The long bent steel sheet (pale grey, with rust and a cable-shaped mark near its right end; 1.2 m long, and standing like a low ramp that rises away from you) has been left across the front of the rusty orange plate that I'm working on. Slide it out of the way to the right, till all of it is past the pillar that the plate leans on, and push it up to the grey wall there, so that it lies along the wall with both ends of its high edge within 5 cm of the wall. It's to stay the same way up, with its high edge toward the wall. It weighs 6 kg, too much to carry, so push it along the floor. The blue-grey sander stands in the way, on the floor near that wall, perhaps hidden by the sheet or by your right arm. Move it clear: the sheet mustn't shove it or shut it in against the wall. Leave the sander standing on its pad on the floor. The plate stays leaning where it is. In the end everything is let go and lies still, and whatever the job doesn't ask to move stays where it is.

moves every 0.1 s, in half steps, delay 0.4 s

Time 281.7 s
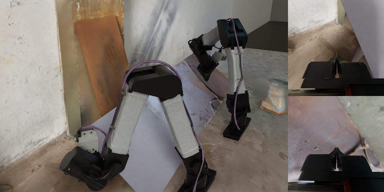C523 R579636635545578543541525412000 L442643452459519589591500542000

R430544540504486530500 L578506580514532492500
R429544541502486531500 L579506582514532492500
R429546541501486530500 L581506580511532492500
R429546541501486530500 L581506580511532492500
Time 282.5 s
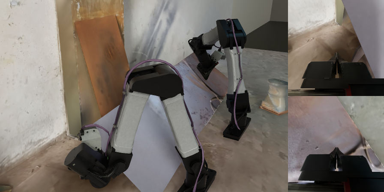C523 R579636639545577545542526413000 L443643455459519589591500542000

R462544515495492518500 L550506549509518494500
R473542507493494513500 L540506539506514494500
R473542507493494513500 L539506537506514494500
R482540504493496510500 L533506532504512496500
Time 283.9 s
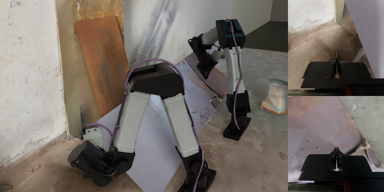C523 R579636641545577545542526413000 L444644456458520589590498543000

R499528490490498501500 L510510507
R499528490490498501500 L510508507
R499528490490498501500 L510508507
R499528490490498501500 L510508507
R499526490490498501500 L510510507
R496524490492498500500 L510508507
R493522490493498501500 L510508507
R493522490491498503500 L510510507
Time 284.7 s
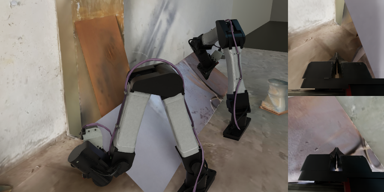C523 R580636641546577544542525413000 L444644456458520589590498543000

R494522491491498503500 L510508507
R493522490491498503500 L510508507
R493522490491498503500 L510508507
R493522490491498503500 L510510507
R493522490491498503500 L510510507
R493522490491498503500 L510508507
R494522491493498501500 L510508507
R494522491493498501500 L510508507
R469520502496494510500 L524506524503510497500
R445518515497492520500 L538502539507520496500
R433520520500490525500 L547502549509526494500
R425526523501488530500 L557500559510530496500
R418526524505486534500 L561500563511532495500
R410528528507486535500 L568500568514534495500
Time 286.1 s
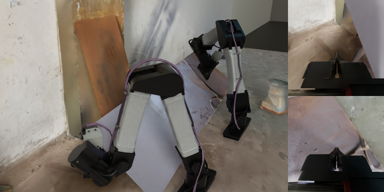C523 R581637641547578542542523412000 L444644456458520589590498543000

R410528531508486537500 L570500569514534495500
R412528535508484537500 L570500572514534495500
R412530538508484537500 L571498573513534496500
R412530541508484537500 L571498576513534496500
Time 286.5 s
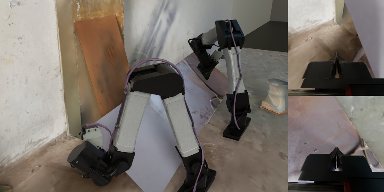C523 R581637641547578542542522412000 L444644456458520589590498543000

R412530544508484537500 L575498578513534496500
R500500500500500500500 L500500500500500500500
R500500500 L500500500
L499500496
R494502503
R469508511507496516500 L519500520504512499500
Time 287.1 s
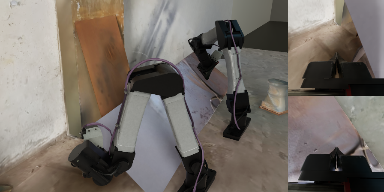C523 R581637641547578541542521412000 L445644457458520589590498543000

R445514520512492530500 L539498540508522500500
R435518524514490534500 L550496552510528499500
R422520526514488537500 L561496560513532499500
R416520528512486538500 L567496566514536497500
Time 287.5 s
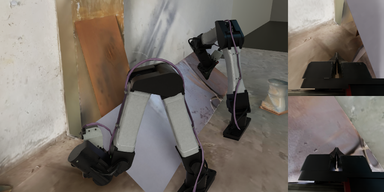C523 R581637641547578541542521412000 L445644457459520589591497542000

R410522531514486540500 L572496569514538497500
R410522534514484540500 L575496572514538497500
R410522537514484540500 L577496573514538497500
R410522540514484540500 L577496576514536497500
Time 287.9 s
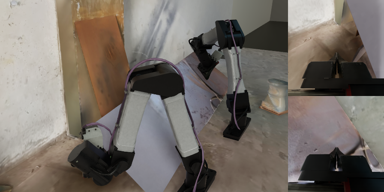C523 R581637641546578542542523412000 L445644457459520589591498542000

R410522542514484540500 L577494576516536499500
R412524544514484540500 L577494579516538499500
R413524545512484538500 L579494579514538497500
R413526545511482537500 L579494579514538497500
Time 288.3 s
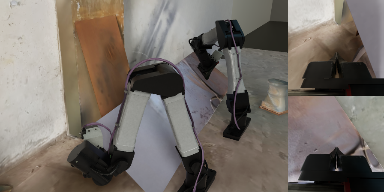C523 R581637641546578542542523412000 L445644457459521589591498542000

R413526545511482537500 L579496579514536497500
R413526545512482536500 L581496578514536497500
R414528544511482534500 L581494578514536497500
R413528542508482534500 L579496576513536499500
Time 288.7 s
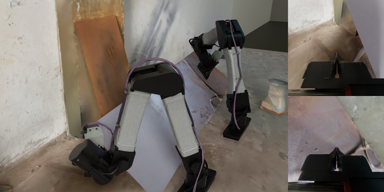C523 R581636643544578544542525413000 L445644458460520589591499542000

R416530543508482534500 L579496576511536497500
R416530543508482534500 L582496576513536496500
R416532540507482533500 L581496575513536496500
R416532537507482533500 L581496575513536499500
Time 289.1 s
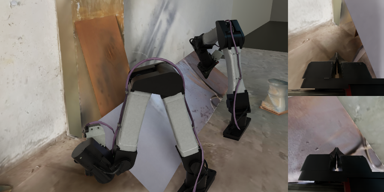C523 R580636645543578545542527413000 L446644460459520589591499542000

R416532537508482531500 L579494573513538499500
R417534535507482530500 L579494573513538499500
R417534535505482531500 L579496573511538497500
R419536537505482531500 L581496575511538497500
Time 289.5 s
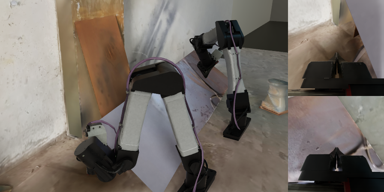C523 R580636648542578546542529414000 L447644461459520589591498542000

R419536537505482531500 L582496573510538499500
R420538536505482531500 L581494572511538500500
R419538534504482530500 L581494572511536500500
R419540534504482530500 L581494572511536500500
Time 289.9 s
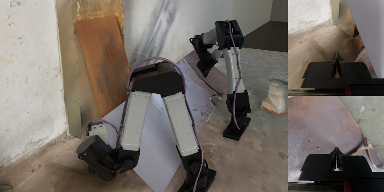C523 R580636649541578547542530414000 L448644463459521589591498542000

R500500500500500500500 L500500500500500500500
R500500500500500500500 L500500500
R497502497 L506502503
R492502500 L504500504
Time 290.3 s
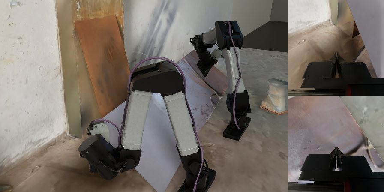C523 R580636651540578548542531415000 L449644464459521589591498542000

R466510508501494510500 L525498523504512501500
R438520516501490518500 L543498542506522503500
R439518515503490517500 L545500540506522500500
R426524516501488521500 L556498549507528502500
R411528520504484527500 L568498559508534500500
R403530521504482530500 L574498565510536502500
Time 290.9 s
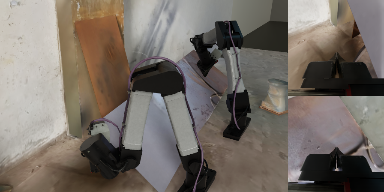C523 R580636651540578548542531415000 L449644464459521589591498542000

R396532522505482531500 L577496568510540502500
R396532525507482533500 L577494568510540502500
R396532525505482531500 L578496569510538502500
R398532527505480531500 L578496569510538502500
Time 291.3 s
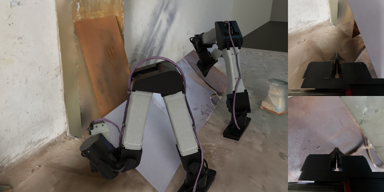C523 R580636651540578547542530414000 L449644464459521589591498542000

R398534527505480531500 L580494571510538502500
R398534527505480531500 L578494569510538502500
R398534527504480533500 L578494569510538502500
R398536527502480531500 L578494569510538502500
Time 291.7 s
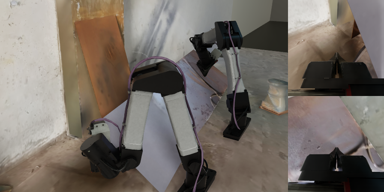C523 R580635652540578548542530415000 L450645465459521589591498542000

R500500500500500500500 L500500500500500500500
R500500500500500500500 L500500500
R496502499 L500502494
R490502498 L501502496
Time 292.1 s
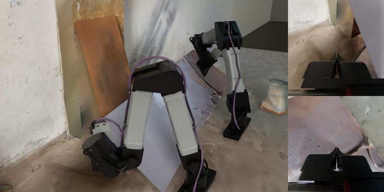C523 R579635653540578548542531415000 L450645466459521589591497542000

R466512505515506507500 L520498514503512500500
R440522510530516510500 L538496533506520503500
R426526510534514517500 L549494542507526504500
R412528516532506527500 L560494550508532503500
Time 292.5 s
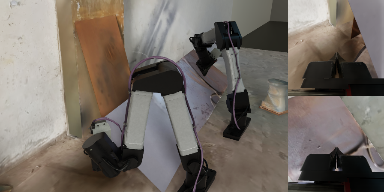C523 R579635653540578548542531415000 L451645466459522589591497542000

R405530517524494533500 L566494553510536504500
R398532518515486536500 L571494559511538503500
R398532521511484534500 L571492559510538504500
R398532524509482533500 L570492560510538504500
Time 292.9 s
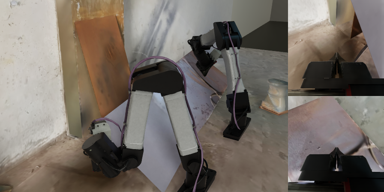C523 R580635653549570552534540415000 L451645466459522589591497542000

R398532527509480533500 L571492562510538504500
R398532527509480533500 L571492562510538504500
R398532530509480533500 L573492563510538504500
R396534531509480533500 L574492565510538504500
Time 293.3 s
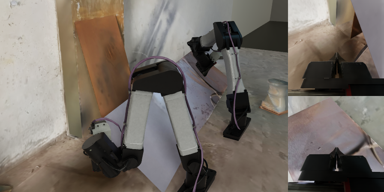C523 R580635653549569553533542415000 L451645466459522589591497542000

R396534531507480533500 L574492565510536504500
R396534531507478533500 L574492565510536504500
R398536530505478531500 L573492563510536504500
R398536527504478533500 L571492562510536504500
R398536527502476531500 L570492560510536504500
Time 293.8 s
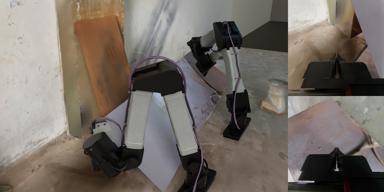C523 R580635654549568554532543416000 L451645466460522589591497542000

R399538525502476531500 L568490562510536504500
R398538524502476531500 L568490562510536504500
R398538524501476533500 L570492560508536503500
R398540524500476531500 L570492560510536504500
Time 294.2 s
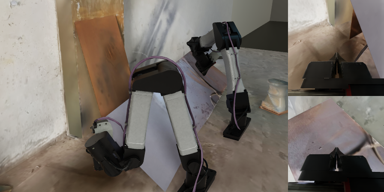C523 R579635656549568555532544416000 L452645467460521589591497542000

R401540524500476531500 L570492560508536506500
R399540522500474531500 L570490560508536506500
R401542521500474531500 L570490560508536506500
R401542521500474531500 L568492559507536504500
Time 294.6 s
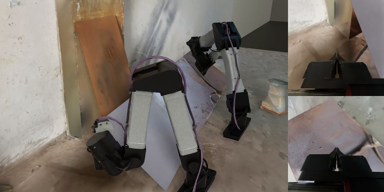C523 R579635657549567555532545417000 L452645468459521589591497542000

R401542521500474531500 L568492562507536504500
R401544521500474531500 L568492562508536506500
R401544521500474531500 L568490562508536506500
R401544521498474530500 L568490559508536506500
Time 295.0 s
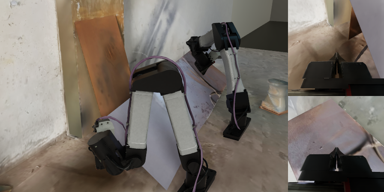C523 R579635659549567555532545417000 L453645469459521589591497542000

R401546521498474530500 L568490559508536506500
R401546521498474530500 L567490560507536507500
R402546520497474531500 L567490560507536507500
R402548520497474531500 L567490560507536507500
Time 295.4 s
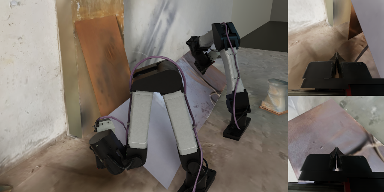C523 R578635660549567556532546417000 L453645470459522589590497542000

R402548520497474531500 L568490559507536507500
R402548517497474531500 L567490558507534507500
R402550517495476530500 L567490558507534507500
R402550517495476530500 L567490558507534507500
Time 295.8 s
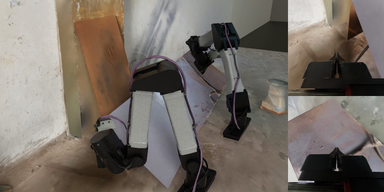C523 R578634661548567557533546418000 L454645471459522589591497542000

R402550517495476530500 L567488558507536507500
R404552515495474530500 L566488556507536507500
R404554513495474530500 L566488556507534507500
R404554513495474530500 L566488556507534507500
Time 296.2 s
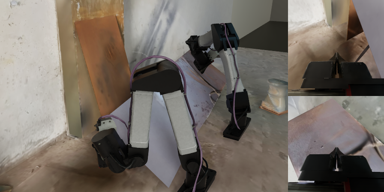C523 R578634663548567557533546418000 L455645472459522589590496543000

R404554515495474530500 L564488558506534509500
R404554515495474530500 L564488558507536510500
R404554515495474530500 L564488558507536510500
R404556515494476528500 L564488558507536510500
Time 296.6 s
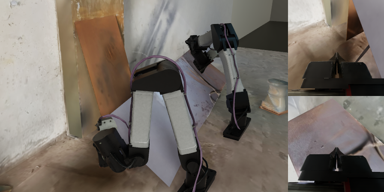C523 R577634664548567557534546418000 L455646472459522589590496543000

R405556514494476528500 L564488558507536510500
R405556514492476530500 L564488558507534510500
R404558513492476530500 L563488556507534510500
R405558511492474530500 L563488556507534510500
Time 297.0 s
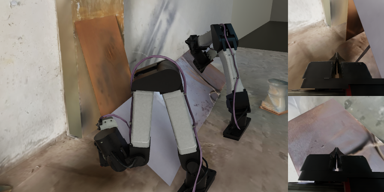C523 R577634665547567558534546418000 L456646473459522588590496543000

R405560508492474530500 L561488555507536510500
R405560508492474530500 L561488555507536510500
R405560511492474530500 L563488556505536511500
R404560513492474530500 L566490556507536510500
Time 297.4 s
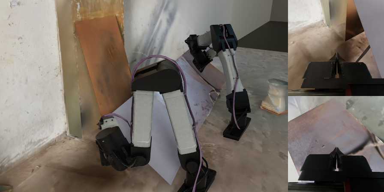C523 R577634667547566558534547419000 L456646474459522588590496543000

R405562511492474530500 L566490556505534511500
R405562511491474528500 L563488556505534511500
R405564508491474528500 L561488555505534511500
R428554506491480522500 L545490543504526510500
